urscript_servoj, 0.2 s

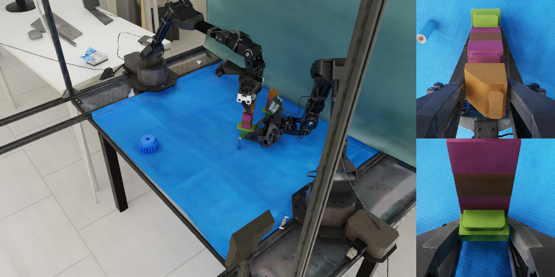R joints -36 27 43 -73 -59 21, 76 -59 18, -44 80 -42, 88 48 -1, 31. L joints 8 35 -30 -1 84 160, 74 -54 135, -1 -2 -100, 88 48 -2, 31. Camera -711 -804 891, 48 60 -64, 78 -63 0
servoj([-0.6213, 0.4761, 0.7583, -1.2814, -1.0262, 0.3714]) # right
rq_move(147) # right
servoj([0.1439, 0.6080, -0.5235, -0.0125, 1.4665, 2.7878]) # left
rq_move(149) # left

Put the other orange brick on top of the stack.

rq_move(201) # right
servoj([0.1439, 0.6114, -0.5048, -0.0160, 1.4571, 2.7897]) # left
rq_move(200) # left
